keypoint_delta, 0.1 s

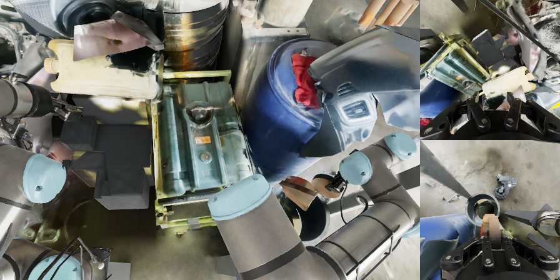R 547 799 265, -4 100 -4, -67 -6 -74, 25. L -329 597 407, 14 82 56, -88 -15 45, 74. Camera 1707, 11 88 47, 99 -12 0

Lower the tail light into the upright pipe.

R591592448452493519481495561 L491490498484501496494506498
